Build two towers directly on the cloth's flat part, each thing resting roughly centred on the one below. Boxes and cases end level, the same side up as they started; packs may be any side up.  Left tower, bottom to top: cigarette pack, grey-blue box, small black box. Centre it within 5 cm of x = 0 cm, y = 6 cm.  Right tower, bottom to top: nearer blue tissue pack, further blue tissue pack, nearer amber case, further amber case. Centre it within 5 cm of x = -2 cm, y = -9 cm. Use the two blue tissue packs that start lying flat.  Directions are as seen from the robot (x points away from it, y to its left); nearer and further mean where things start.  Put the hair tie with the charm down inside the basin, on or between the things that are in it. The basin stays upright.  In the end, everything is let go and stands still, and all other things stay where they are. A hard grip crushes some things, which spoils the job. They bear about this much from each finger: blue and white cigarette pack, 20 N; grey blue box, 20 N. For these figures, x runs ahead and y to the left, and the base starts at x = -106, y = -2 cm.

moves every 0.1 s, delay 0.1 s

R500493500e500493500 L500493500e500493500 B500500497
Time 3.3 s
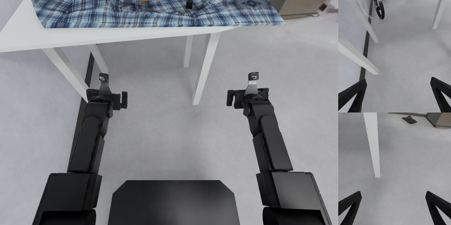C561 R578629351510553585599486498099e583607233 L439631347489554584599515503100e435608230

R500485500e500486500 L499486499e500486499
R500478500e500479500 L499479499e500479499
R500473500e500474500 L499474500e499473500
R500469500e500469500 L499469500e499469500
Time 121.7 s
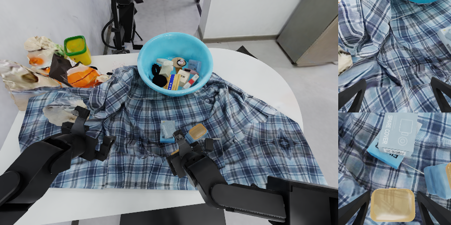C560 R506640290473582551588500547071e591598252 L442617300524574562593501464100e381574211

R501501498499500499495
R501501498499500499495
R499499500500500500495
R499499500500500500495
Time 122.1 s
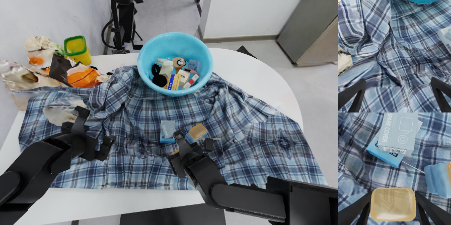C560 R506640290473582550588500547064e591598252 L442617300524574562593501464100e381574211

R499499500500500500495
R499499499500500500495
R499499499500500500508
R501488498
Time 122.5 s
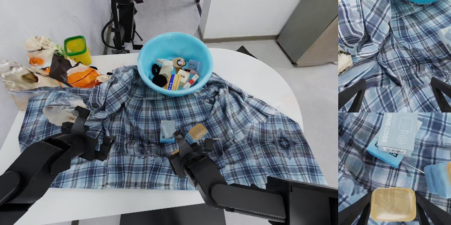C560 R506640290473582551588500547063e591598252 L442617300524574562593501464100e381574211

R502476496
R502466492
R501460488501498503500
R501472494502498503500
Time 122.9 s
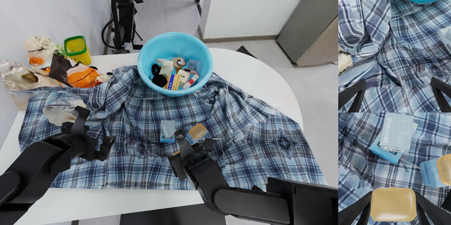C560 R507634287476583550589499545063e590598252 L442617300524574562593501464100e381574211

R500485498502498502500e505497498
R501494500e503499497
R501495501
R501495500
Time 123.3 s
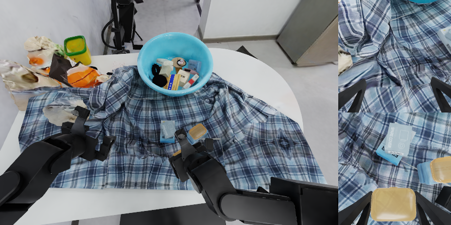C560 R507630286474582551588499547063e591598252 L442617300524574562593501464100e381574211

R501495499
R501496499
R502497500
R502499501
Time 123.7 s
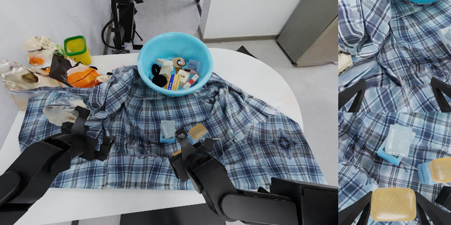C560 R507629286473582551588499547063e592598252 L442617300524574562593501464100e381574211

hold
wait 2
R506490509500498500500
R511482518500497500500
R518477531502497501500
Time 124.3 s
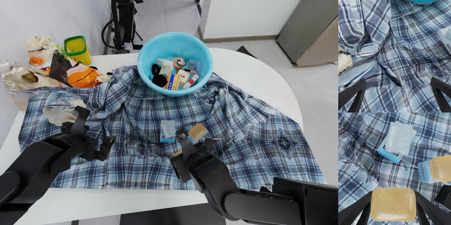C560 R508628286473583548587500549063e594596253 L442617300524574562593501464100e381574211

R518476537503497501500
R519479534503497500500
R518486534502497500500
R518490533502497500500
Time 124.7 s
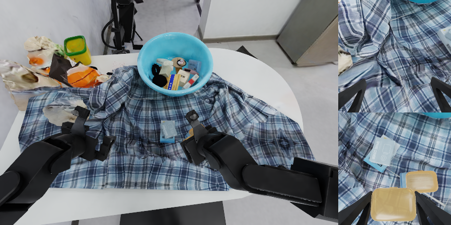C560 R515622296469583546584502554063e602588259 L442617300524574562593501464100e381574211

R518494531502498499500
R516498526
R512507519
R508513513501500498500
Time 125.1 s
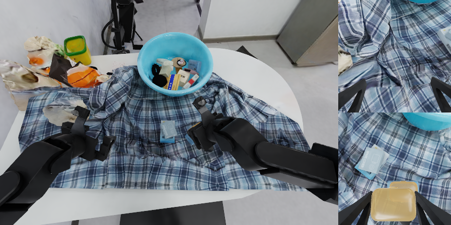C560 R520619305466582546582502557063e608582262 L442617300524574562593501464100e381574211

R506516509
R508515508e500502495
R507513507e500502495
R506511506
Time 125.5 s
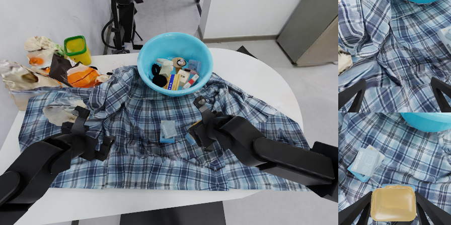C560 R521622308466582547581501559063e609581262 L442617300524574562593501464100e381574211

R503512503
R502512502
R502513501
R502511501
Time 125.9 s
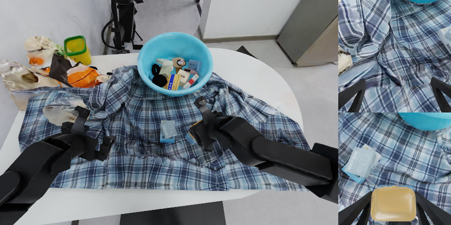C560 R522624309466581547581500558063e609582261 L442617300524574562593501464100e381574211

R502508501
R501506501
R501506500
R501506500
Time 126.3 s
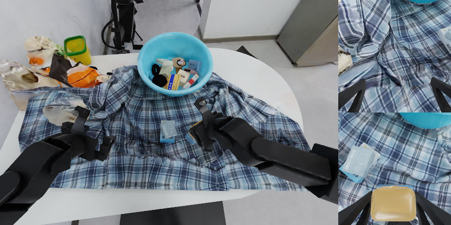C560 R522625309467582547582500558063e609582260 L442617300524574562593501464100e381574211

R501504500
R500502499
hold
hold
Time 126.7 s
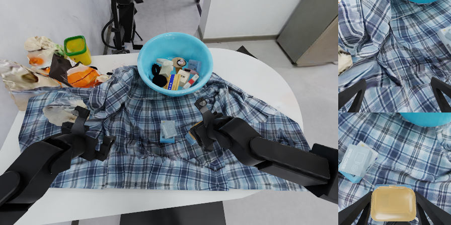C560 R523626309468582547582499557063e609582260 L442617300524574562593501464100e381574211

R499501500
R499502500
R499502500500500500523
R500501500500500500523
R499500500500500500515
R499499499
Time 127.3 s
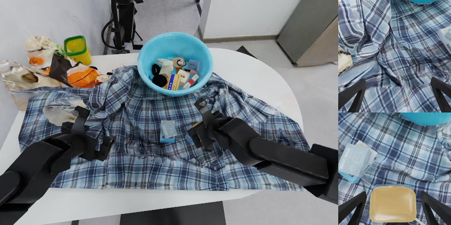C560 R523627309468582547582499557084e609582260 L442617300524574562593501464100e381574211

hold
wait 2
R502484496
R505469491
R506468485502508502495
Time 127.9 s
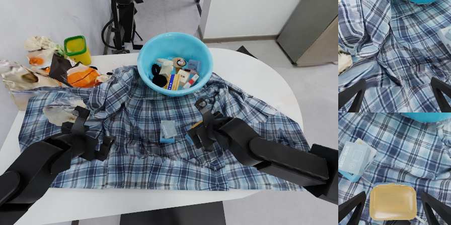C560 R523626308469584545583500556085e609583260 L442617300524574562593501464100e381574211

R510478480503517502495
R505496470499519503495
R499502468498518503495
R499502472499518503495
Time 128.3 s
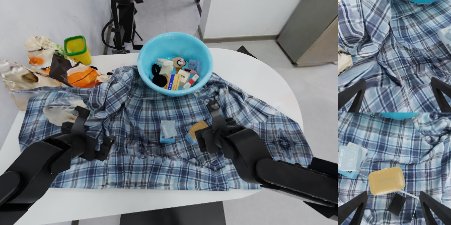C560 R530621302483582555594497533079e607587254 L442617300524574562593501464100e381574211

R501503474499518503495e479523473
R503505473499519502495e478524467
R504508475499520502495
R507516487499519501495
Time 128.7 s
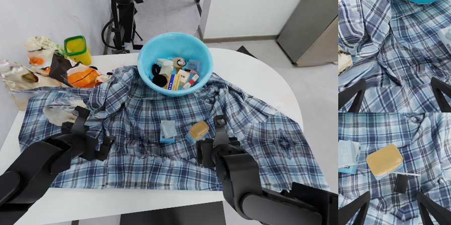C560 R530622291496581558600500506071e598597243 L442617300524574562593501464100e381574211

R511524495499518499495e479516460
R510525506499511498495e486510470
R507525509498505500495
R506512513501501498495
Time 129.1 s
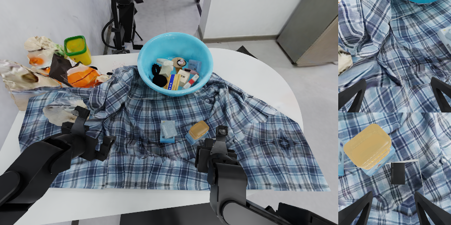C560 R531631288505583555599503488063e591603231 L442617300524574562593501464100e381574211

R509500512502502497495e502498502
R507497508502501499495
R506498506501501499495
R504498503500501499495
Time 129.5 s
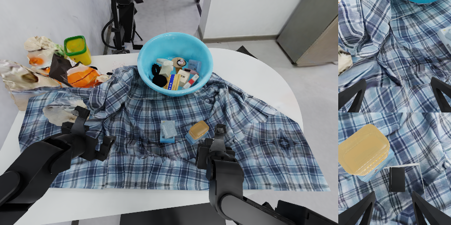C560 R532633290506582556599501488056e590603231 L442617300524574562593501464100e381574211

R504497504502501499495
R503499502500500500495
R503500502500500500495
R502498502
